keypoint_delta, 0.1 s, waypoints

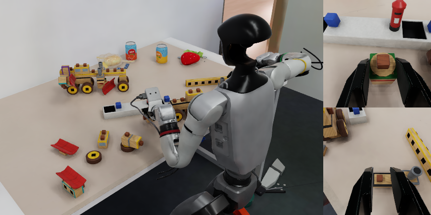R 283 655 1255, -87 49 3, 3 -1 100, 22. L -51 700 1070, -31 49 82, 94 0 35, 31. Camera 754, 0 54 84, 100 1 0

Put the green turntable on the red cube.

R500499500500501505500501496 L499509500488502494512502503
